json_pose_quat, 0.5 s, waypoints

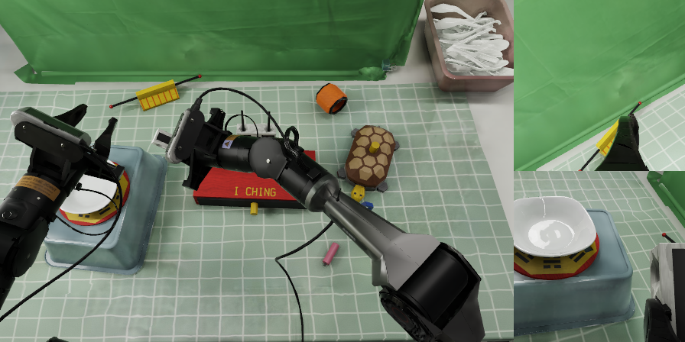R 356 130 257, 37 79 -49, 93 -30 23, 26. L 328 225 378, 95 -21 -22, -28 -88 -38, 41. Camera 6 -30 848, 45 2 -89, 2 -100 -2
{"right": {"position": [0.356, 0.130, 0.257], "rotation": [0.211, -0.662, -0.554, -0.458], "gripper": 0.026}, "left": {"position": [0.328, 0.225, 0.378], "rotation": [0.059, -0.743, 0.235, -0.623], "gripper": 0.041}}

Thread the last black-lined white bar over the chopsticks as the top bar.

{"right": {"position": [0.363, 0.124, 0.273], "rotation": [0.134, -0.614, -0.586, -0.511], "gripper": 0.000}, "left": {"position": [0.341, 0.278, 0.354], "rotation": [0.090, -0.768, 0.187, -0.606], "gripper": 0.029}}
